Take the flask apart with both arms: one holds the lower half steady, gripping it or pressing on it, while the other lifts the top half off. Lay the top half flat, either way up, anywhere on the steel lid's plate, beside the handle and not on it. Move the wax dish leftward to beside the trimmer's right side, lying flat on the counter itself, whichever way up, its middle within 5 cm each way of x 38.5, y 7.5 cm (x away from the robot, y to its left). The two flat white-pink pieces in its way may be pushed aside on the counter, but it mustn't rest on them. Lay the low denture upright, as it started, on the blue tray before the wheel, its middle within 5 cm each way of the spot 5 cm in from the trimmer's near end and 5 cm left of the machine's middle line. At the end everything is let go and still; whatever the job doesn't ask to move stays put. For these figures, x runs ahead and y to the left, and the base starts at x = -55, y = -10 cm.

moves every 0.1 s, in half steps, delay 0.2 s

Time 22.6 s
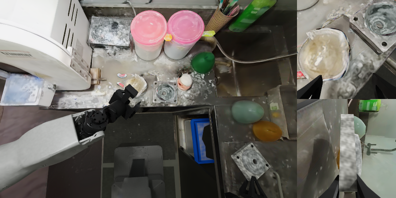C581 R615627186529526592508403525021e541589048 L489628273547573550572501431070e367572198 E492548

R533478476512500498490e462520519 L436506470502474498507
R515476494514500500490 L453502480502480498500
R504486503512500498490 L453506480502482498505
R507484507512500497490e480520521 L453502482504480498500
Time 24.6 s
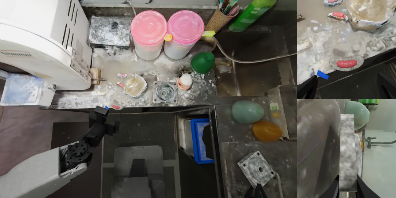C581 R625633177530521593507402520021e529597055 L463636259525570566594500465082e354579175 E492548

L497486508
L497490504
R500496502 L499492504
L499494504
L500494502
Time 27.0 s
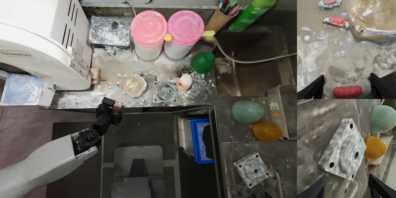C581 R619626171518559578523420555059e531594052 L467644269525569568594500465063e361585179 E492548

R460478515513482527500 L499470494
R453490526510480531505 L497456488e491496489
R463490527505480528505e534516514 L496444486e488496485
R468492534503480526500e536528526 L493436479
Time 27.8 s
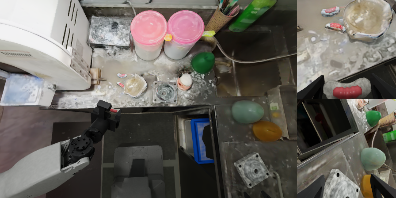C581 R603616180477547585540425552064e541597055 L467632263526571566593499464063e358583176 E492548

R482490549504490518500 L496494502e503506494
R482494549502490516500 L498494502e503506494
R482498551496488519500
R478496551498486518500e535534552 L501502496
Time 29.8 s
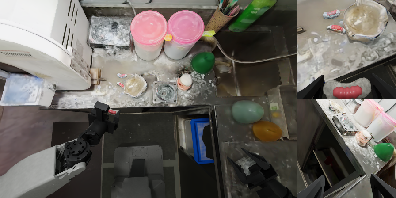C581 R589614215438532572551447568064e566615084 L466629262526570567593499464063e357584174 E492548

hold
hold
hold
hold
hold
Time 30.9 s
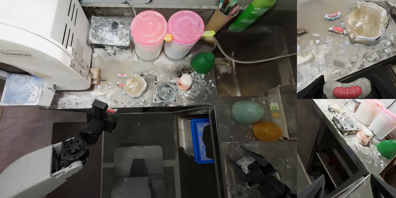C581 R589615216438533571557457570064e568615086 L464627264526570566593499464063e356583174 E492548

R490494515485506512500 L456460520e478476489
R486494518482508516500 L454456520e476474487
R486494516486506514500 L460464515
R486490518486508514500 L447466515
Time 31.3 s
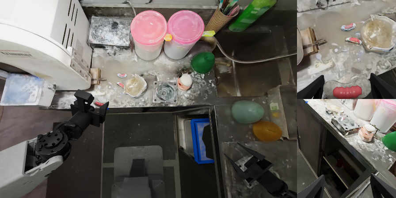C581 R587616219438535570565474571064e568616088 L455617270526570567593500464063e351577173 E492548

R482492520480510517500 L445456515
R482492518486508514500 L450456516
R482492520486508514505 L443454515
R479494523480510517505 L444456507
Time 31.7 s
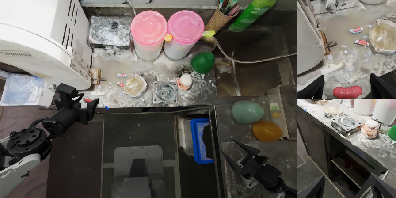C581 R583616222437537569571491570064e568617090 L447611273526570566593499464063e347571170 E492548

R480492521484508514500 L450462502
R477490523485508512500 L442454507
R473494526480510515500 L446452503
R477492523483508512500 L454458502
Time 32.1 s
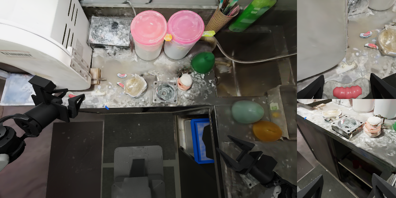C581 R579616226437539567575507566068e568619094 L437603275526570567594500465063e342564167 E492548

R471492526483510510500 L444456505
R466494531479512511500 L443456499
R469492528485510508500e499506522 L447462499
R460492533483510508500e498508531 L434468506
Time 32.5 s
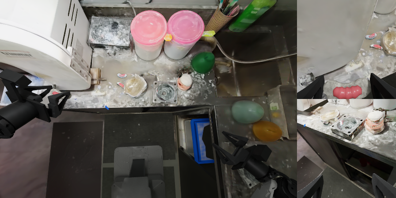C581 R574615230438543566578524558068e567620098 L429596275526570566593499464063e337557163 E492548

R448494537477512509500 L430482503
R456492534483508508500 L436488502
R455486538488508504500 L431492511502494504490
R448496535482508500500e712408489 L437500512
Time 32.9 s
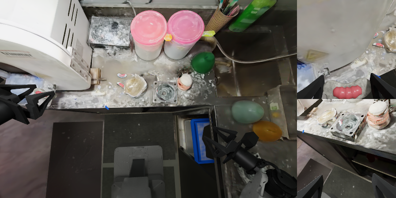C581 R565616237440548564580537547068e568622103 L420590275528570565593498462063e333550158 E492548

R440506538473510495500e728396515 L435504510
R441508530473508497500e698402521 L450504506
R422512534471506498500e684408551 L454506506
R415516541469506494500e665416578 L459508507
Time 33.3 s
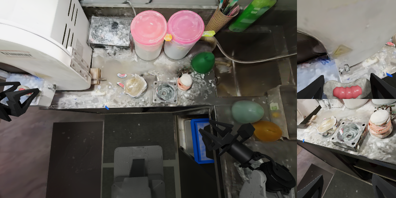C581 R560613243441548565581540543068e582617105 L409590277526570567593499464063e331546153 E492548

R407516546468506490500e642428605 L455510508
R426510538475506491500e619432596 L461506507
R429504541480504486500e580458603 L471504506
R429508543484504482500e548476607 L476506505
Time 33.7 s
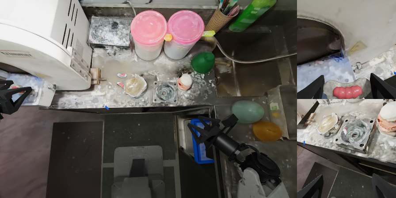C581 R549615248443555561582545536068e598610111 L402592279526570567593499464063e330544151 E492548

R426498550490502483500e521492612 L474508503
R451490539496500488500e518486580 L476506501
R452496536498502486500e504494576 L480508503
R451504541500504482500 L486510502
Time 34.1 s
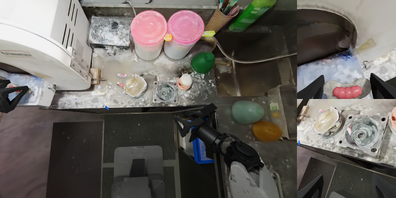C581 R536617254449565556586541531068e607606127 L399593279526570567593499464063e330543150 E492548

R443502544502504484500 L486514502
R455494528501500494500e491498556 L490510499
R455500524501500492500e502488560 L490510501
R466510533501502480500 L490512501
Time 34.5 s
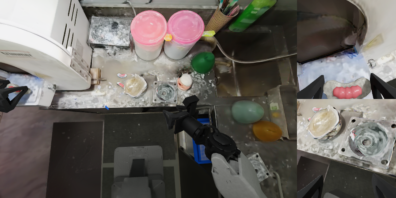C581 R526620260457571555590532529068e603608140 L397595280526570567593500464063e330543150 E492548

R454512546503504475500 L488514504
R451496528503500490500e482498561 L492508501
R444502519499498492500e490486564 L492508499
R464510531499498480500 L492508497
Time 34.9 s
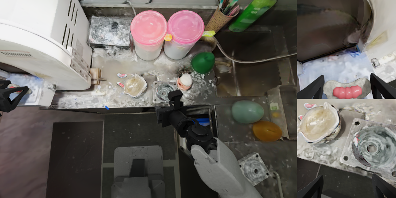C581 R518625265467577555594521527068e599609151 L396596280526569567593500464063e330543149 E492548

R464508549503502477500 L492506499
R451498528501498490500e475492560 L494508499
R453502514499496492500e493480557 L494506499
R476504519499498490500 L494506499
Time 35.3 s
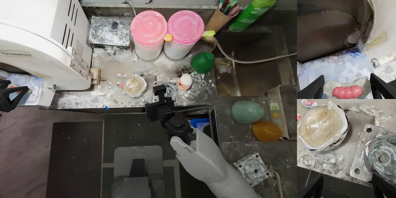C581 R509629269476581553596511528068e594609163 L396596280527569567593499464063e330543149 E492548

R493492537502502488500 L494504497
R476498519501498492500e498476549 L496506497
R467502506499496496500e508468549 L496504499
R483494512499498496500 L496504499
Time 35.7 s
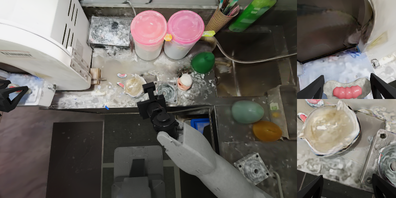C581 R504631272480583551595504529068e592607171 L395596280527568568593499464063e330543149 E492548

R503486526503502494500 L496504499
R496496519501502494500e534436560 L496504499
R487500508499500494500e549404585 L496504499
R494492515501500494500e553384598 L496502499
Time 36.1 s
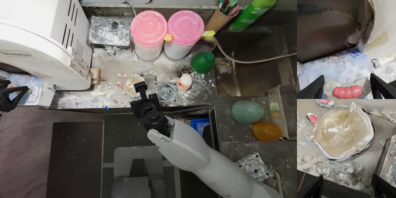C581 R498632272480584550595503532068e592602179 L395596280527568568593499464063e330543149 E492548

R508482529505502495500e540410578 L494502499
R511484525505502495500e529436555 L494504499
R510486517e518462534 L496504499
R506486513 L496504499
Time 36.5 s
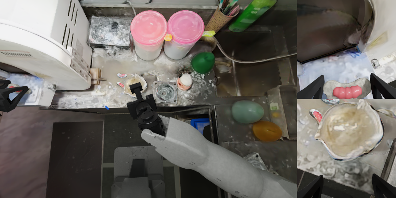C581 R495633272482585549594501533068e597591188 L395596280527568568593499464063e330542149 E492548

R501494506 L496504499
L496504499
L496504499
L496504499
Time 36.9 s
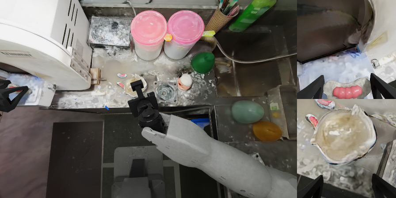C581 R497631274483585550595500532068e599587191 L395596280527568568593499464063e330542149 E492548

L496504499
L496504499
L496502499
L496502499
L496504499
R498524496 L496504499498500502528
R495552491 L496504499498500502528
R497562494 L504496499500500498519
R496556499e495496507 L511482505
R484526514498498500500e489488524 L506464499
